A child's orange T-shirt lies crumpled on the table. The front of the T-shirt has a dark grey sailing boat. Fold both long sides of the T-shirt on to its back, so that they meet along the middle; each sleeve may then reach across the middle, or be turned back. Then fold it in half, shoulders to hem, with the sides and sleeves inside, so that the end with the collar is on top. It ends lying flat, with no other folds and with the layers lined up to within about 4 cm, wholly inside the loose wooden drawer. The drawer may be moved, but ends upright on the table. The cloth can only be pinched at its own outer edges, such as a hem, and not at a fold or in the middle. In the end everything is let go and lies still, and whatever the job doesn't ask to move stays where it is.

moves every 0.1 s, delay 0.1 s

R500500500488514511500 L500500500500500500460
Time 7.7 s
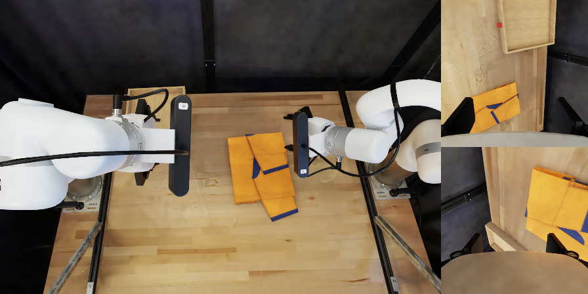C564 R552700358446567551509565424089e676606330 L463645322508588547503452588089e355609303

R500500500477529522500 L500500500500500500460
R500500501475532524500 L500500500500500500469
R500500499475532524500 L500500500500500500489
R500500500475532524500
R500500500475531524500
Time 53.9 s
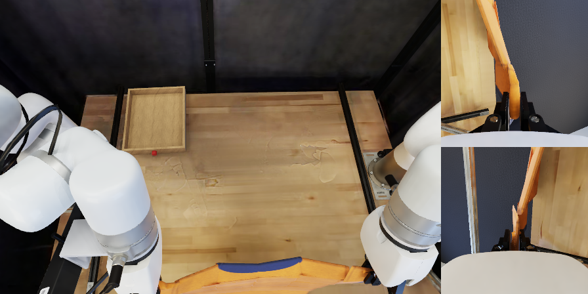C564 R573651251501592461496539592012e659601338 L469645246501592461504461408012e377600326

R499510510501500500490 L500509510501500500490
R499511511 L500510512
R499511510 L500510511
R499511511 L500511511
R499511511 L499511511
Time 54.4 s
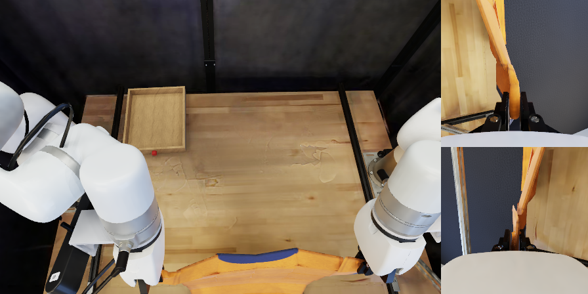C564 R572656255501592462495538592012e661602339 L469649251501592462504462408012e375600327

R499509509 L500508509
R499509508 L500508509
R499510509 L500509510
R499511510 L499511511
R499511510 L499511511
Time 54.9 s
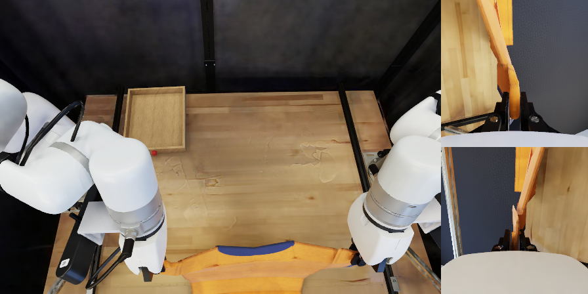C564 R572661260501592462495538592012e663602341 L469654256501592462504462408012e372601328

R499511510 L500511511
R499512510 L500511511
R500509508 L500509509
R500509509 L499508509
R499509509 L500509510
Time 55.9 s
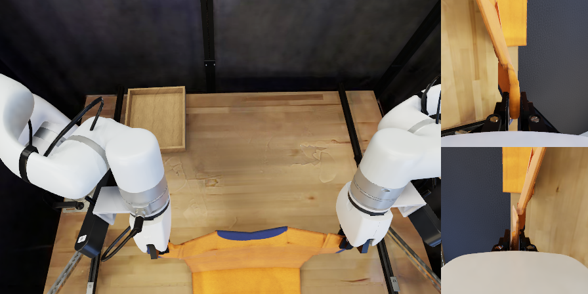C564 R572671269501592462495538592012e666603342 L468665265501592462504462408012e368601330

R500509508499500500490 L500509509
R499509509498500500490 L500509510499499500490
R499510511 L499510511498499500490
R499510511499501499490 L499510511
R499510510 L499510512
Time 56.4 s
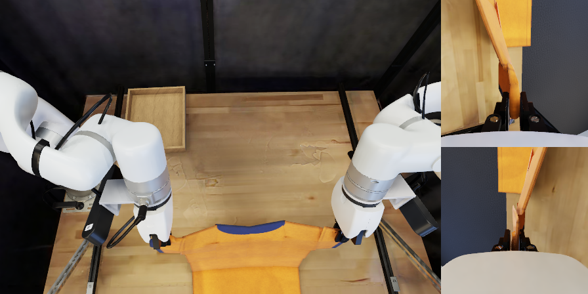C564 R571675273501592460495540592012e668603343 L468669270502592460504460409012e366602332

R499511511499501500490 L500510511498500500490
R500508508 L500508509
R500508509499500500490 L500509510
R499509509498500500490 L500509510
R499511510 L499510511498499500490
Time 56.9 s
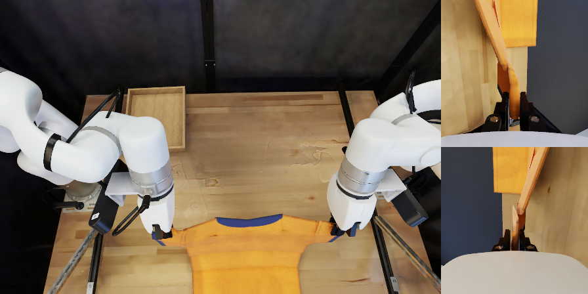C564 R571680277501591458495542591012e669603344 L468674275502591458504458409012e365602332

R500511510499500499490 L499510511
R500510510 L499511512
R499510511498501500490 L500510511499500500490
R500508508 L500508509
R500509509 L500508509498499500490
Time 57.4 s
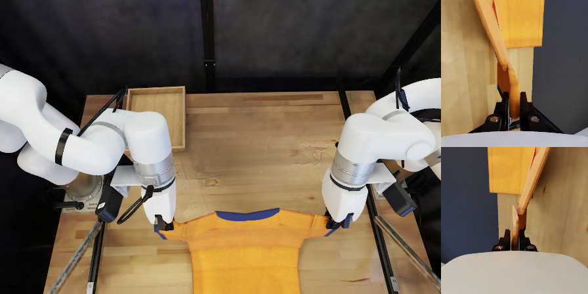C564 R571685282501590456495544589012e669604345 L468679280502590456504456410012e364602333

R499509509 L500509510
R499510510499500499490 L499510512
R500511510498500499490 L499510511499500500490
R500511511 L500510511498500500490
R500511511499501500490 L500511511
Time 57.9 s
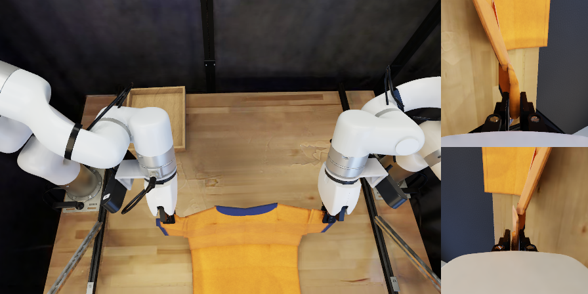C564 R571689286502589454495546589012e669604345 L468684285502589454503454411012e363602334

R499508508 L499509509
R500508508499501500490 L499508508499499501490
R499509509498500500490 L500509510
R500511511 L500511512498500500490
R500511511 L499511511
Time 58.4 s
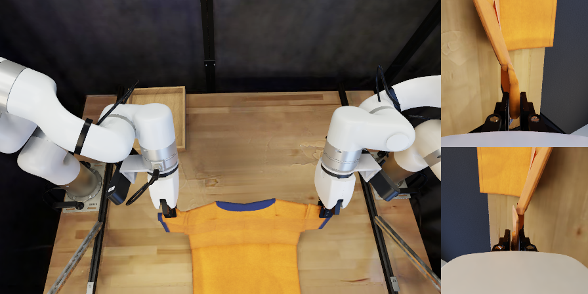C564 R571693290501588452495548588012e669604346 L467688289502588453504453412012e364602334

R500510510499501499490 L499511511
R499510510 L500511511499499500490
R499508508499501500490 L500508509
R500509508498500500490 L499509509498499501490
R500510509 L500509510
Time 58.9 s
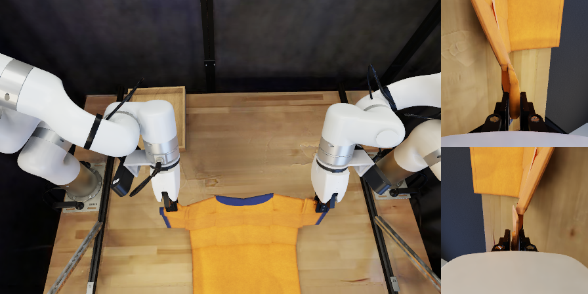C564 R570698295501587450495550587012e668603346 L467694294502587450504450413012e365602334

R500511511 L500511512
R500510510499501499490 L500510511499500500490
R500510510 L499511511
R499510510498501500490 L499511511498499500490
R499508508 L499508508
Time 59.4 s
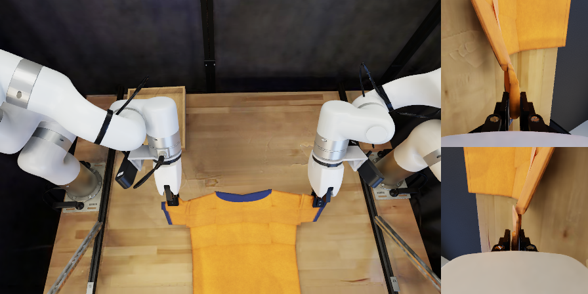C564 R570703299502585448496552585012e666603345 L467699299502586448504448415012e367602334

R499508509 L501508510
R497508510499501500490 L503508511499499500490
R496509511 L504509512498498500490
R496509511499502499490 L504509512
R496509511 L503509512499498500490
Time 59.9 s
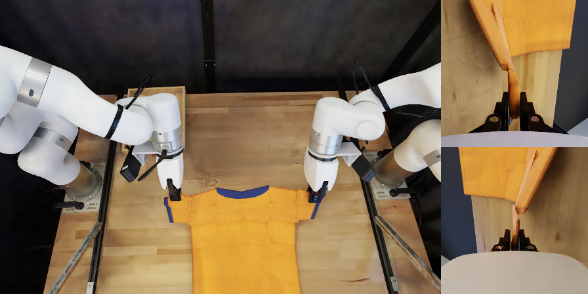C564 R569707304501584446497554584012e663602345 L468703304503584446505446416012e370601334

R495508512499502500490 L503508512
R496505507 L502505508
R495504507499502500490 L505504508499497499490
R492504509499503501490 L508504510499496499490
R490504511499504501490 L507505513499496500490
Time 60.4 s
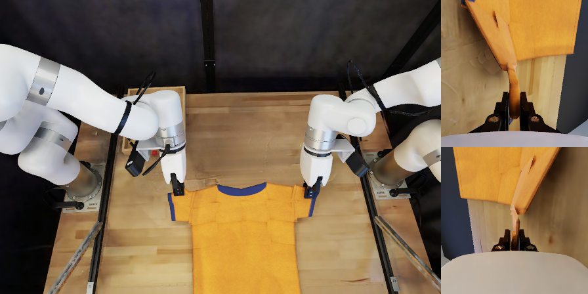C564 R567710308499583445499555583012e659602344 L470706309505583445507445417012e373601333

R490504511499504501490 L509505512499497499490
R490504511499504501490 L509505513500497499490
R490504511499503500490 L508505512500496500490
R493503509 L507502509499497499490
R491502508500503501490 L508502509500497499490
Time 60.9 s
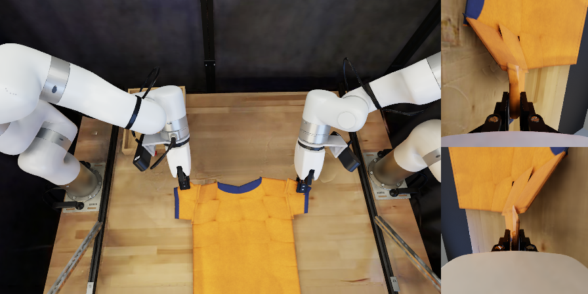C564 R563712312495582443503557582012e656601344 L473709314509583444511444418012e377601333

R489502508500505501490 L510502510500496499490
R488503509500505501490 L511503510500496499490
R487503510500504501490 L512503511500496499490
R488502510500504500490 L512502511500496499490
R487502510500505501490 L512502511500495499490
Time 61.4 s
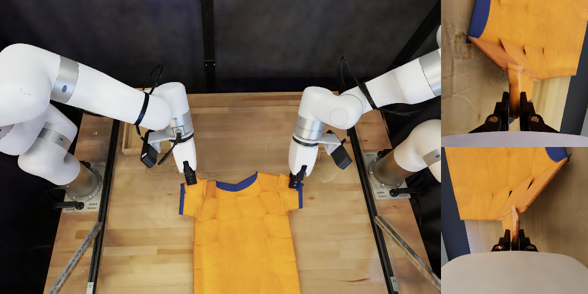C564 R557714317490582443508557582012e651601343 L479710319514582445515443419012e382600332

R490502507500504501490 L508502508500496500490
R491502506500503500490 L509502507500497500490
R488501507500503501490 L512501508500497499490
R486501508501504501490 L513501509500496499490
R486502507501504501490 L513501509500496499490
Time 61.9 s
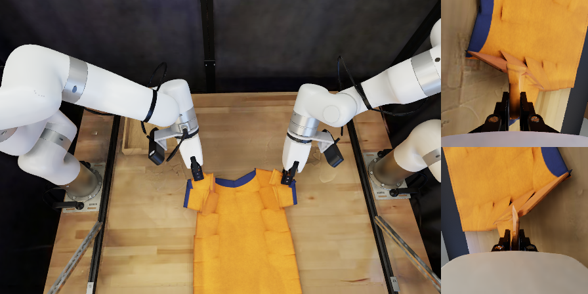C564 R551714320485582444513558581012e647601342 L484711323519582445520442421012e386601331

R486502507500504501490 L513502509501496499490
R486502507500504500490 L513502509501496499490
R489501506 L510501506
R489502505 L510503506
R488503506 L512504507500499500490
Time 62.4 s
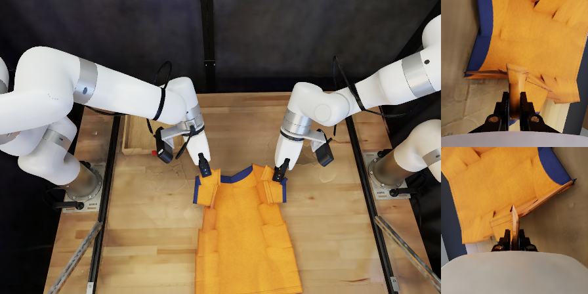C564 R545715323482582445517557580012e642601341 L490712326522582447524443422012e391601330

R486504506500501501490 L513505508
R486504506 L514504508
R487505506 L513504507
R486504506 L513505508500499499490
R489503505 L510503506
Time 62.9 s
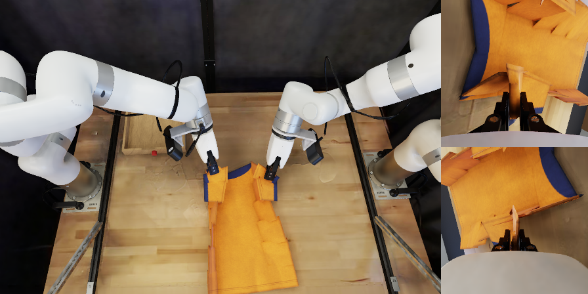C564 R539717325481581445517558580012e635602339 L496715329523582447524442422012e399603329

R491504505 L508506506
R491506505 L509508505
R490507505 L509511506
R490506505 L510510506
R491506505 L509510506
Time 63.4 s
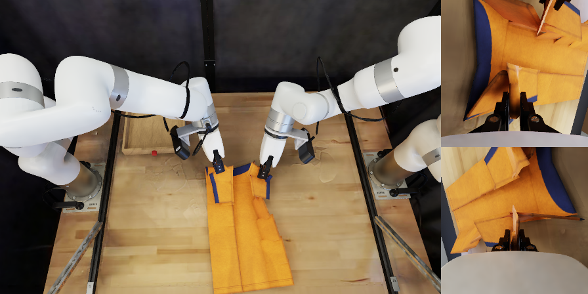C564 R534720327481581445517558580012e629604337 L501719331524581447525442422012e406605328

R491506504 L508508505
R492505504 L507507504
R495505503 L505507504
R497505503 L503508503
R498505502 L502508502
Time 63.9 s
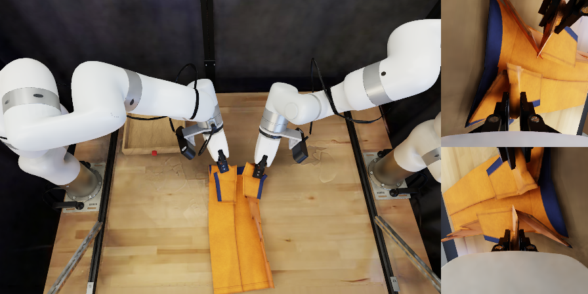C564 R531723328481581445517558580012e624606336 L504723333524581447525442422012e412608327

R497505502 L502507502
R498504502 L502506502
R498504502 L502505502
R498503502 L502505502
R498503502 L502505502
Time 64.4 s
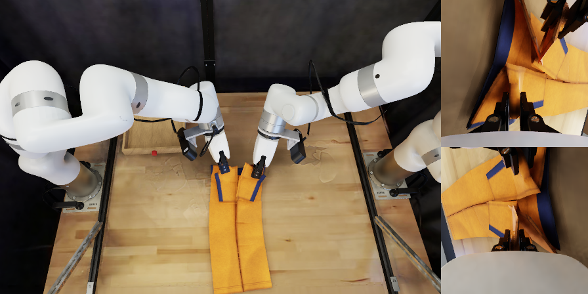C564 R530725329481581445517558580012e622606336 L504727334524581447525442422012e415609327

R498503502 L501504502
R499503502 L501503501
R499502501 L501503501
R499502501 L501503501
R499502501 L501503502
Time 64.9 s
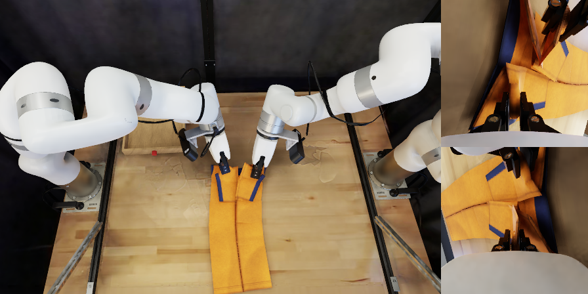C564 R530726329481581445517558580012e620607336 L505729334524581447525442422012e417610327

R499502502 L502502502
R498501502 L501502501
R498501501 L501502501
R499502501 L501502501
R499502501 L501502501
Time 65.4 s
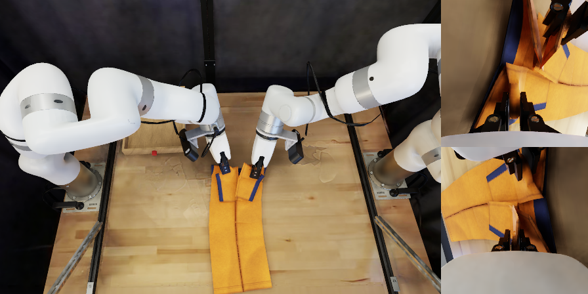C564 R529727329481581445517558580012e619607336 L505730335524582447525442422012e418611327

R499502502 L501502501
R499501502 L501502502
R499501501 L501502502
R499501501 L501502501
R499502501 L501502501
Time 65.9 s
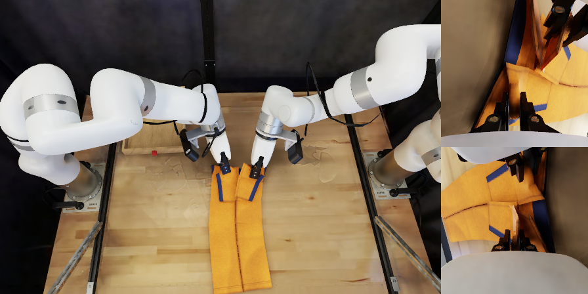C564 R529728329481581445517558580012e619608336 L506731335524582447525442422012e419611327

R499501501
hold
hold
hold
hold
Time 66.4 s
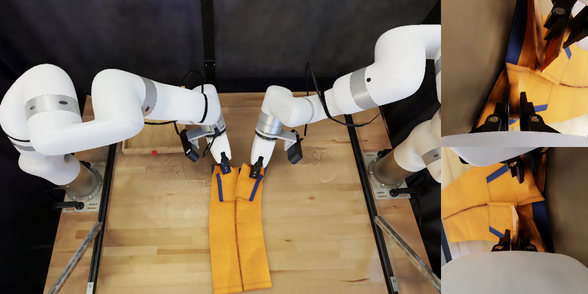C564 R529728330481581445517558580012e618608336 L506731335524582447525442422012e419612327

hold
hold
hold
hold
R500500500500501500526 L500500500500500500527
R500500500500501500526 L500500500500500500527
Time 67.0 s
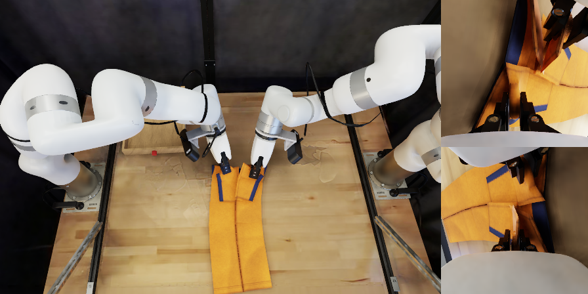C564 R529728330481581445517558580012e618608336 L506731335524582447525442422012e419612327

R501500500500500500522 L500500500500500500522
R500500500500500500507 L500500500500500500506
R500500500
hold
hold
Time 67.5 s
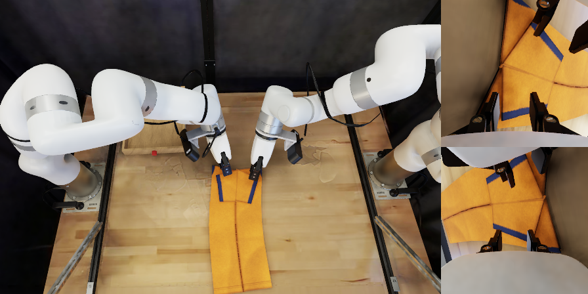C564 R529728330480581445517558580037e619608336 L506731335524582447525442422036e419611327

hold
R502499504507497500500 L498498501507502500500
R504499508514495501500 L496496502514504500500
R502497503509497501500 L497495498509504500500
R503498502508497501500 L496496499508503500500
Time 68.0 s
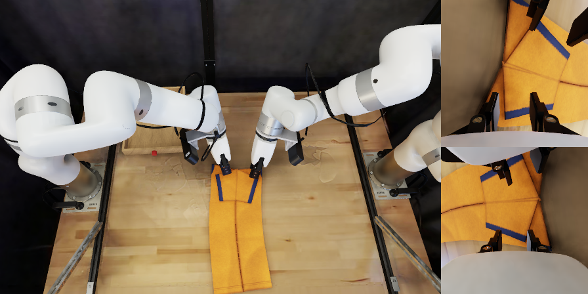C564 R529728332482587455514548587037e621607335 L505731336522587456522452415036e416610325

R503499507511496501500 L495496503511503500500
R503498504509496501500 L496495498509504500500
R503498505509497501500 L496497501509504500500
R503499505509497500500 L497497502509504500500
R503499503508496500500 L497497499508503500500
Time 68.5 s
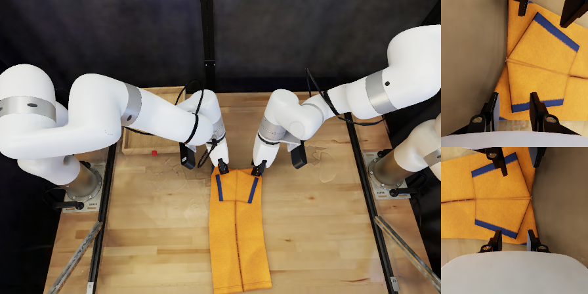C564 R531727335483594470508532594037e625605334 L503729337519594471516468407036e411607323

R502499504507497501500 L497497500507502500500
R502498503506498501500 L496497500506502500500
R502499503506498500500 L497498501506502500500
R502499503506498500500 L498498501505502500500
R502499503505498501500 L498498500505502500500
